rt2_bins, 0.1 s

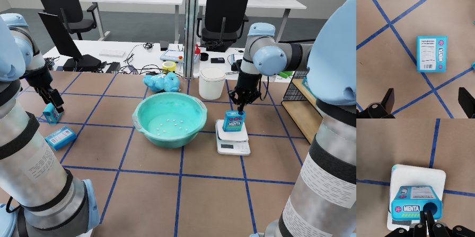R 547 -234 157, -1 -1 -100, 15 -99 0, 7. L 450 493 184, 0 0 -100, 54 84 0, 87. Camera -111 -18 674, 74 5 -67, 7 -100 1

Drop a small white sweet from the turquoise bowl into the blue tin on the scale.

0 128 128 127 128 128 128 255 128 128 128 128 128 128 0
